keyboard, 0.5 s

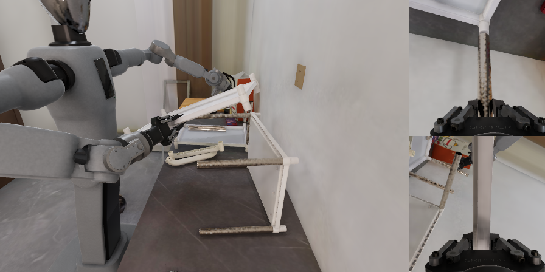R -72 257 712, 53 -7 85, -38 -91 16, 21. L 276 428 1490, 76 61 20, -26 0 97, 21. Camera 646, 0 41 91, 100 0 0

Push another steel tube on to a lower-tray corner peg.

R> x21 L> d2 f9 x21
